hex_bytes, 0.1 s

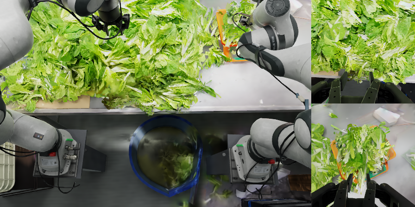R 431 903 652, 17 89 42, 93 -1 -37, 35. L -166 817 565, 0 100 0, 100 0 5, 54. Camera 1193, 0 95 31, 100 0 0

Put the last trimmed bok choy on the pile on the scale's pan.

8047FB8038008008009CA80080080080080080067B
